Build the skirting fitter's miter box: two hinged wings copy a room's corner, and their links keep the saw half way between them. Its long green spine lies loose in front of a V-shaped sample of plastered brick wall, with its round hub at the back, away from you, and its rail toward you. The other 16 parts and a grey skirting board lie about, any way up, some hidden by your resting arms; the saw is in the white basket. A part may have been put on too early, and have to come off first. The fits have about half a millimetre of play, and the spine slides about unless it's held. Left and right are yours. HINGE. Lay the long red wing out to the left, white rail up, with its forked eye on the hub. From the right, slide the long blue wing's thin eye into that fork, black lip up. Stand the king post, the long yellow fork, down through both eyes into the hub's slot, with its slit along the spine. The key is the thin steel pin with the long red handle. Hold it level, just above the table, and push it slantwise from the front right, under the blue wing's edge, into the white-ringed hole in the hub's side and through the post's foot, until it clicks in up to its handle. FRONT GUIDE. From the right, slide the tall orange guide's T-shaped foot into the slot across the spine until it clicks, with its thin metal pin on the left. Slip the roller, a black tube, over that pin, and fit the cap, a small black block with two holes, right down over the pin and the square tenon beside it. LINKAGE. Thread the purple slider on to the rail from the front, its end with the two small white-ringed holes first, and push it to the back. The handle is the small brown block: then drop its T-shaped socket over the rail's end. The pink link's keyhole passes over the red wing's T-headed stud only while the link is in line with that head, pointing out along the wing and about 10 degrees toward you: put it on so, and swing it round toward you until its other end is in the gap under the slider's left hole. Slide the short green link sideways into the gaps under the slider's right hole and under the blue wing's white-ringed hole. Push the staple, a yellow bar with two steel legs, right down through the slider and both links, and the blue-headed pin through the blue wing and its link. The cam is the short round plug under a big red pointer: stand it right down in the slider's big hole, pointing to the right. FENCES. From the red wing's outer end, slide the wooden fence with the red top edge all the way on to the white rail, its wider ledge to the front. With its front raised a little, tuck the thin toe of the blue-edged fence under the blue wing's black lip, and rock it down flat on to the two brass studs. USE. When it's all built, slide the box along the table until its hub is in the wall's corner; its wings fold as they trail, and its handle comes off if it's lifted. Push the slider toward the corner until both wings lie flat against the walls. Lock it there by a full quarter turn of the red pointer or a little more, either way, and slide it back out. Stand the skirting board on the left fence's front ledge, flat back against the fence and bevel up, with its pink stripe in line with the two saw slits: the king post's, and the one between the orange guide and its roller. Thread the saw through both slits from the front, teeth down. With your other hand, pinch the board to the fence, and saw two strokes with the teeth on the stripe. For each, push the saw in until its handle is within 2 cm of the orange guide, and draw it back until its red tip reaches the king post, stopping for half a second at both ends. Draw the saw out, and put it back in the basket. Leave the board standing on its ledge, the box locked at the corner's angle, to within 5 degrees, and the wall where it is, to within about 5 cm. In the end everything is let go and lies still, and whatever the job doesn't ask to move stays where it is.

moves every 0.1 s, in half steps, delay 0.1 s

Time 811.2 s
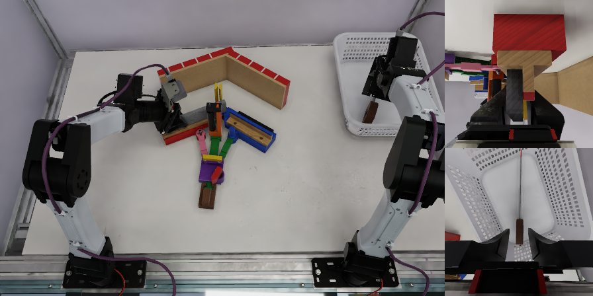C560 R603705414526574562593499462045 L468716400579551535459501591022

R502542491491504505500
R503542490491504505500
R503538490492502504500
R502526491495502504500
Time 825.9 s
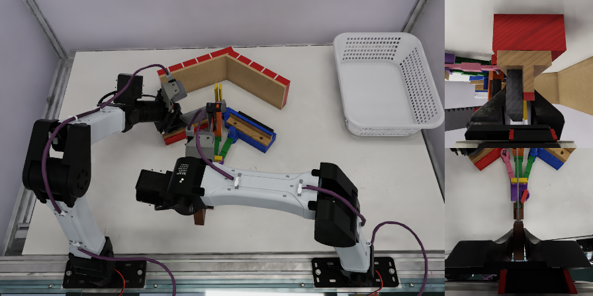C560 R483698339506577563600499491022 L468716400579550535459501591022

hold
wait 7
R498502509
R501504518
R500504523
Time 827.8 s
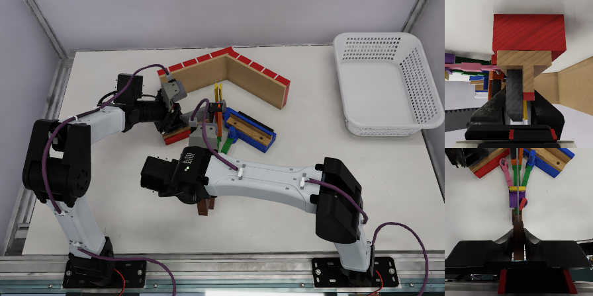C560 R484698345508577564600498491022 L468716400579550535459501591022

R495498509
R495500504
R496500502
R496500502
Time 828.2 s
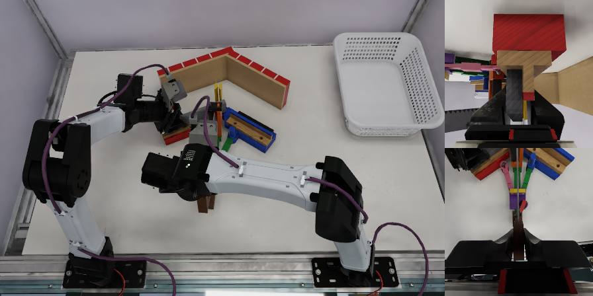C560 R484698346507576564600498491022 L468716400579550535459501591022

R496500502
R494500501
R496500499
R494500498
R495500496
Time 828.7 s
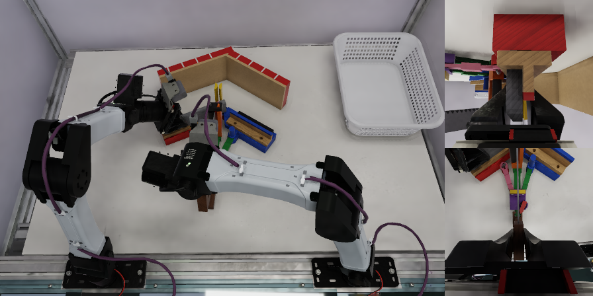C560 R484698347507576564600499490022 L468716400579550535459501591022

R495500496
R495500496
R497500498
hold
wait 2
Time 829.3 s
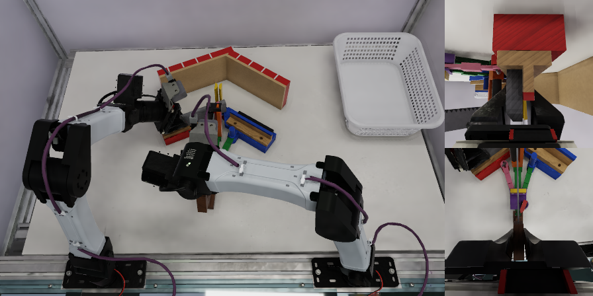C560 R484698346507577563600499491022 L468716400579550535459501591022

hold
R498496503
R497496508
R498496519
R499496527
R498496532
R499496534
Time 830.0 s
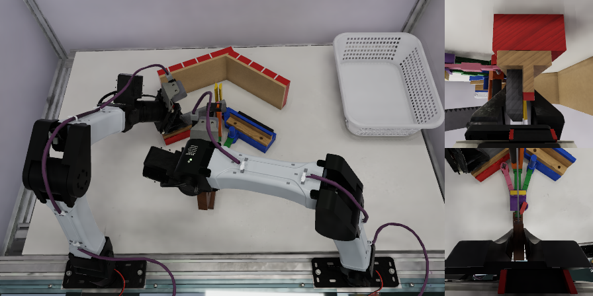C560 R484698348507577563600499491022 L468716400579550535459501591022

R498496542
R499496550
R498496554
R498496554
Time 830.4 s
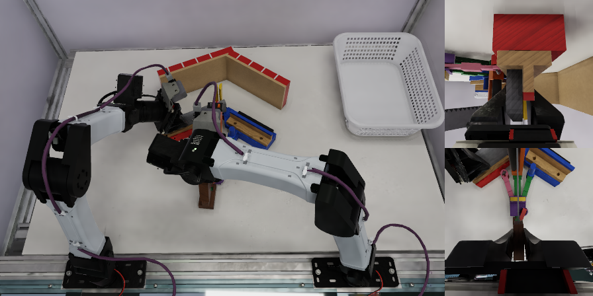C560 R485698353506578563600500490022 L468716400579550535459501591022

R496498545
R495502539
R494506534
R493510532
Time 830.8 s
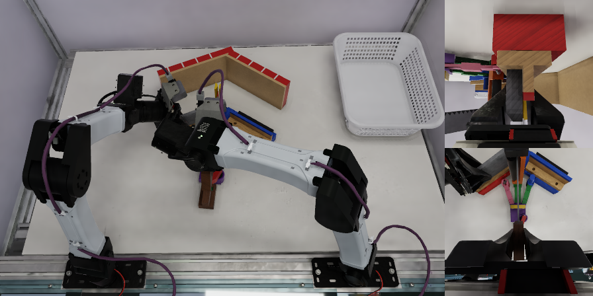C560 R486697360505578563600501491022 L468716400579550535459501591022

R491512531
R491514531
R491516531
R491518528
